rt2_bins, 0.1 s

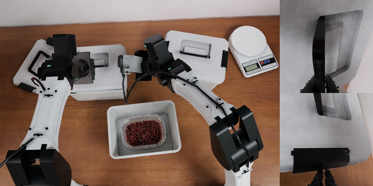R 462 86 150, 38 69 -62, 89 -9 44, 0. L 448 214 176, 48 -19 -86, 88 3 48, 7. Camera 82 26 913, 33 3 -94, -3 -100 -4

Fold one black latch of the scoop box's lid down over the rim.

0 131 122 132 129 127 128 255 128 131 128 128 128 128 255
